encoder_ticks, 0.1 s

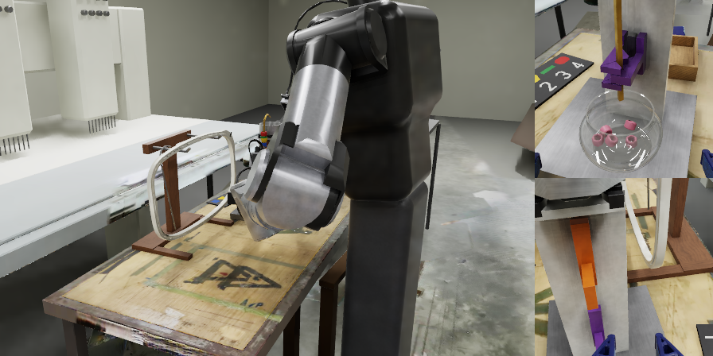R joints -54 -79 78 -83 7 -63 -33, 336 -171 164, 0 95 -31, 100 0 1, 24. L joints 8 50 -39 -118 -44 -14 26, 254 23 92, 47 -86 -21, -88 -48 0, 96. Camera -344 993 497, 49 -82 -30, -86 -52 0
1439,1149,2931,1106,2126,1328,1667,24,2140,2616,1602,710,1544,1887,2342,96

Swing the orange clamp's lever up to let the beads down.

1447,1159,2931,1121,2124,1322,1660,24,2140,2616,1602,710,1544,1887,2342,96
